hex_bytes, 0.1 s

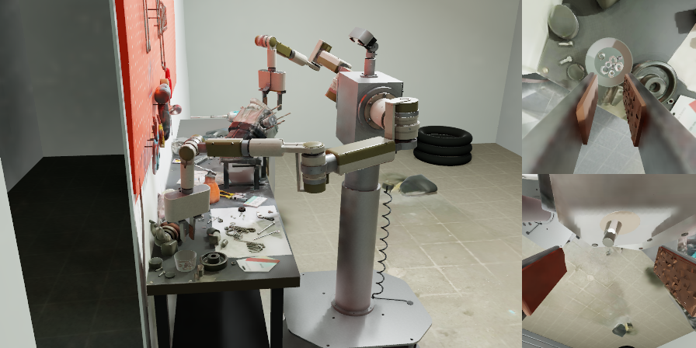R 53 507 2335, 2 100 2, -74 0 68, 84. L -239 742 1442, -7 99 11, 81 -1 59, 23. Camera 867, 0 34 94, 100 0 0

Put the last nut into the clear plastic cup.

80080080080080080000080F7F87E2805805808C06
